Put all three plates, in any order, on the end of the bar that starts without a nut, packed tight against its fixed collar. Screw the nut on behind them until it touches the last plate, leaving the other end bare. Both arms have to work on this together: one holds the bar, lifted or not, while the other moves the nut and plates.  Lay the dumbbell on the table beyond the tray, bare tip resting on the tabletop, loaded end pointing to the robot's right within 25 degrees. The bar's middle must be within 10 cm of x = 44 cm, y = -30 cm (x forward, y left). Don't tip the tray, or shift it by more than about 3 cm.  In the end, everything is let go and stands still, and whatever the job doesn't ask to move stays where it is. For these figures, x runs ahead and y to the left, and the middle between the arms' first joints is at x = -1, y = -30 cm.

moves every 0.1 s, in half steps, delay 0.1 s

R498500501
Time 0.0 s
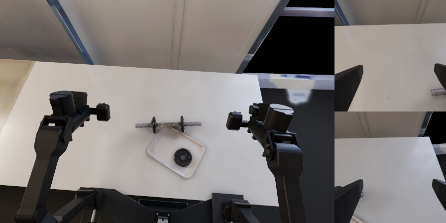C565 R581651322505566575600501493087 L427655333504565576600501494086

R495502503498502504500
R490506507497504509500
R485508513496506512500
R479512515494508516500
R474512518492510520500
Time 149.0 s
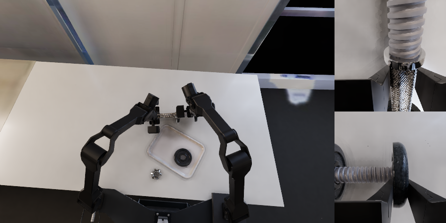C565 R542709347516595526599483503013 L492725348535588532496467594019

R493502500
R496500501
hold
hold
hold
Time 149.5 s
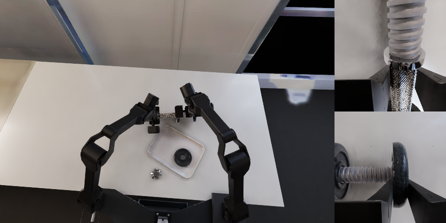C565 R540709347516595526599483503013 L492725348535588532496467594019

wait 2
R490502500
R474504498
R467504498
R468506500
R471506501
R472506498
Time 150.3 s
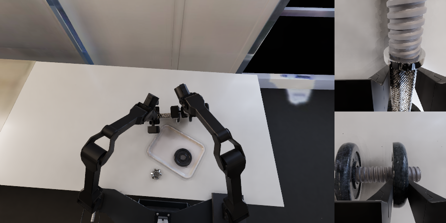C565 R534710347516595526598483503013 L492725348535588532495467594019

R472504498
R470506499
R470506499
R472504498
R486504497
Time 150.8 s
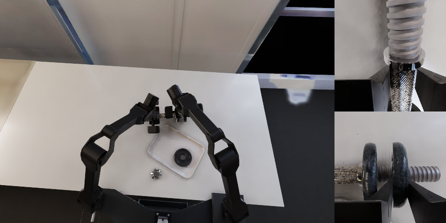C565 R527711347516595527598483503013 L492725348534588532495467594019

R502502499
R503502501500498500514 L500502500500500500524
R502502499500498500509 L501500502502500499524
R502502499499498498508 L503500501502500499523
R501504497497500499495
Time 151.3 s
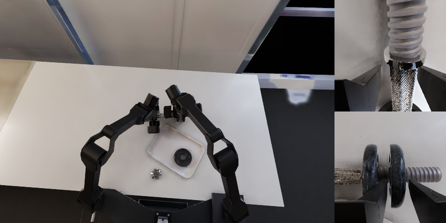C565 R526710348516595528598483503021 L492725349534588533495467594042

R501506497497500499504
R502506499
R502504499
hold
R495472489 L483462483
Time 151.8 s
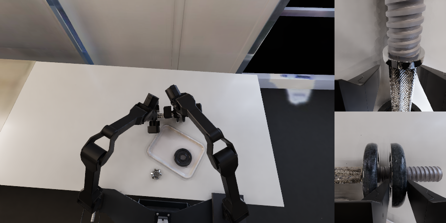C565 R526711347516595527598483503021 L492725349534588533495466594043

R491440480 L467422467
R493410486501500502540 L475404478500500500540
R498398494500500500540 L491406497502500499540
R500434500500500500540 L499442503502500499529
R500478500500500500531 L499476503502498499507
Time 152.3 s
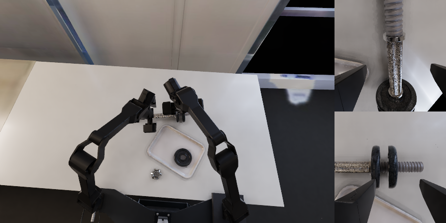C565 R525694345516595527598483504062 L489708344535588532496468595082

R500504500500500500517
R500502500500500500505
hold
hold
hold
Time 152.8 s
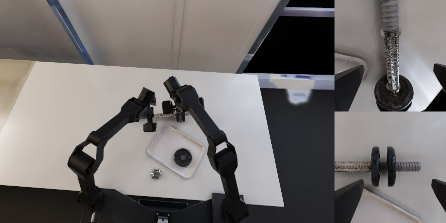C565 R525693345516595527598483504085 L489707344535588532496468595086

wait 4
R503498501
R508494504504504502500
R517486507507506507500
R530478511511508512500
R540472511515512514500
R547466511519514516500
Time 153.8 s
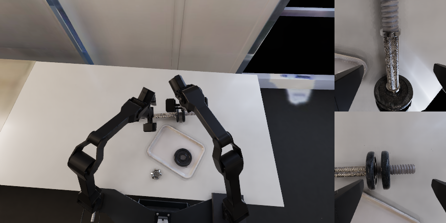C565 R529690347512594532599488498085 L489707344535588532496467594086

R553464510520514518500
R561460507523516518500
R568460499525518519500
R573460493528518519500
R576460486529518521500
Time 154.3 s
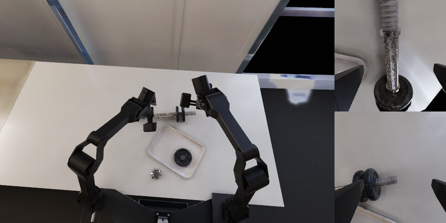C565 R544680348504587549599505484085 L489707344535588532496467594086

R577464478531516520500
R577468471533516519500
R574472466533516516500
R570478461532516514500
R564482455531514513500
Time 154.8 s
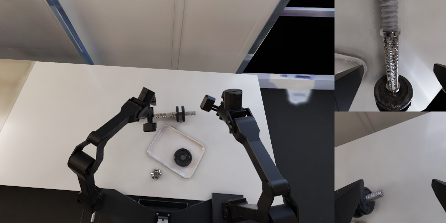C565 R563672342500571571593526474085 L489707344535588532496467594086

R559486452530514511500
R553490451528512509500
R546494454527510508500
R539498458525510507500
R531500464521508505500
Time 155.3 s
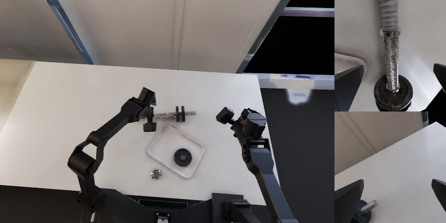C565 R576669330503551586587541472085 L489707344535588532496467594086

R523502470517506503500
R516502477511504502500
R510500486507502500500
R505498494
hold
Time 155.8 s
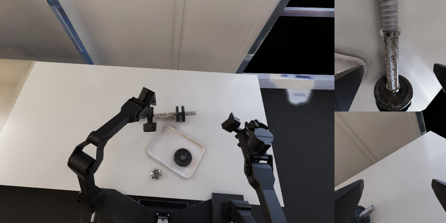C565 R581669325506541591585546473085 L489707344535588532496467594086

hold
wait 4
L512504489498506504500
L542516459496522515500
L580526415493544532500
L602532373492564545500
